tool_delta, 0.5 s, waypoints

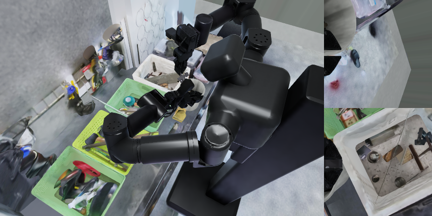R 99 780 755, -3 100 3, 82 0 57, 14. L 208 846 636, 76 46 46, 47 11 -88, 9. Camera 998, 0 83 55, 100 0 0

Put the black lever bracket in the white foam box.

R573478582499502517486 L500500500500500500491
